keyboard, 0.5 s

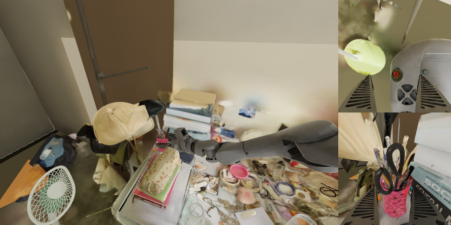R -36 582 640, -67 40 62, 68 0 73, 92. L -228 901 114, -1 98 18, 100 0 1, 119. Base. Camera 645, 0 51 86, 100 0 0

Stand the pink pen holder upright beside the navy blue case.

R> d14 r5 s20 k1
